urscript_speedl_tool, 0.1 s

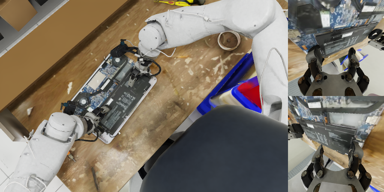R -32 957 273, -31 87 -39, 52 49 70, 83. L -154 957 117, 42 86 29, 43 -47 77, 83. Camera 1002, 0 98 21, 100 0 0

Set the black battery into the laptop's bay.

speedl(in_tool([0.007, 0.027, -0.003, 0.00, 0.00, 0.00]), a=5) # right
rq_move(86) # right
speedl(in_tool([0.004, -0.022, -0.003, 0.00, 0.00, 0.00]), a=5) # left
rq_move(86) # left
